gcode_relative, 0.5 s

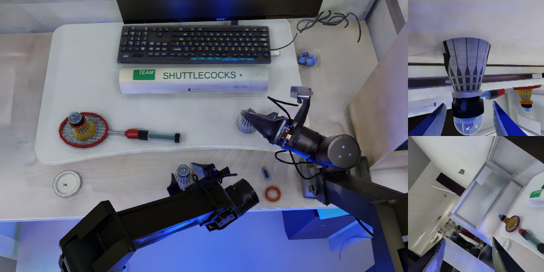R 361 -96 268, 40 89 24, 56 -3 -83, 51. L 327 43 67, 75 40 -53, -47 88 1, 53. Camera 14 5 909, 43 -2 -90, -5 -100 -1

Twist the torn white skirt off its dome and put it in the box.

T1 G91 G1 X0.0 Y0.0 Z0.0 A0.0 B0.0 C0.0 S51.1
T2 G91 G1 X0.3 Y0.2 Z0.5 A-0.3 B-0.2 C0.1 S0.0
